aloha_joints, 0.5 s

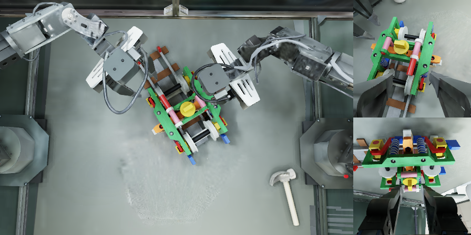R joints -36 0 17 36 63 -79, 136 -87 174, -31 47 -83, -86 -51 3, 30. L joints 41 2 10 -46 71 98, 150 68 219, -40 -57 -72, -73 67 -12, 45. Camera -4 0 845, 13 -1 -99, 1 -100 1
[0.712, 0.044, 0.178, -0.797, 1.232, 1.704, 0.67, -0.632, -0.006, 0.305, 0.626, 1.101, -1.383, 0.45]

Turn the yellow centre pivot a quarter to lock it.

[0.831, -0.177, 0.371, -0.789, 1.165, 1.679, 0.68, -0.461, 0.073, 0.104, 0.352, 1.190, -1.093, 0.45]
